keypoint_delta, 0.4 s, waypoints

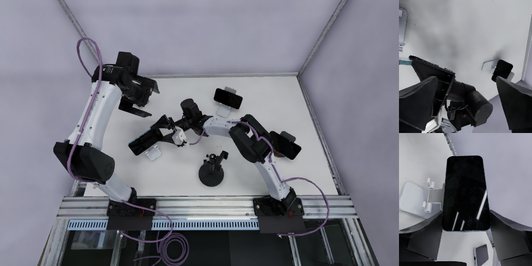R -202 721 414, -88 11 -46, -31 -88 37, 70. L -209 602 496, 3 91 41, 34 -40 85, 90. Camera 847, -2 87 50, 100 2 0

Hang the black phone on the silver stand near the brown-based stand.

R500502499489465512513537482 L500500500502498504499502496
